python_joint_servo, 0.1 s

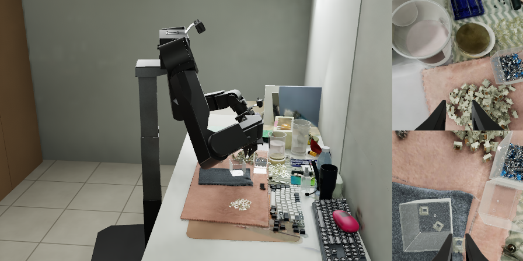R joints -20 36 43 -103 -43 49 74, 402 -121 101, -1 35 -94, 100 3 0, 12. L joints 6 -18 -36 115 13 17 -74, 468 82 140, 53 -24 -82, -41 -91 0, 24. Torso joints 50. Base. Camera 64 -1755 810, 7 94 -34, 100 -8 0
right.servo_j([-0.349, 0.624, 0.753, -1.797, -0.744, 0.863, 1.288])
right.gripper.move(0.012)
left.servo_j([0.104, -0.309, -0.631, 2.015, 0.224, 0.302, -1.299])
left.gripper.move(0.024)
torso.move(0.050)
base.move(0.000, 0.000, 0.000)

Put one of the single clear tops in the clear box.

right.servo_j([-0.311, 0.622, 0.777, -1.840, -0.698, 0.862, 1.293])
right.gripper.move(0.006)
left.gripper.move(0.025)
base.move(0.000, 0.000, -0.001)
